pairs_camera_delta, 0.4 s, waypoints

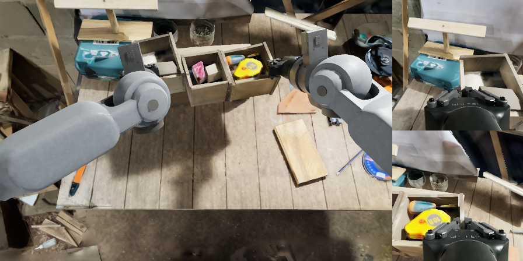R 199 -188 758, -17 -36 92, 97 -23 9, 8. L -153 -169 750, -19 -40 90, 97 -24 10, 8. Camera 858, 0 -39 -92

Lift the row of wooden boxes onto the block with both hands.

R: position x=+5 y=-49 z=+26 rotation rx=-0.7 ry=-0.6 rz=-0.7 grip=-8 | L: position x=+5 y=-49 z=+26 rotation rx=+0.2 ry=-0.3 rz=-0.6 grip=-8
